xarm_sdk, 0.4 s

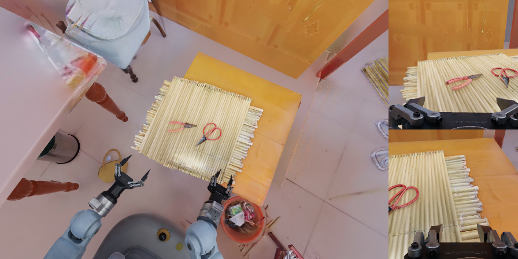R 555 -130 102, 81 -2 -59, -4 -100 -2, 51. L 427 219 121, 96 -12 -26, -13 -99 -2, 104. Camera 460 -28 958, 23 13 -96, 47 -88 0
right.set_servo_cartesian([554.9, -130.1, 101.9, -177.6, -53.7, -4.3])
right.set_gripper_position(420)
left.set_servo_cartesian([426.8, 219.2, 121.4, -176.4, -74.7, -10.7])
left.set_gripper_position(850)

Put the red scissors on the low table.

right.set_servo_cartesian([589.0, -70.6, 96.4, -178.9, -47.8, -5.3])
right.set_gripper_position(410)
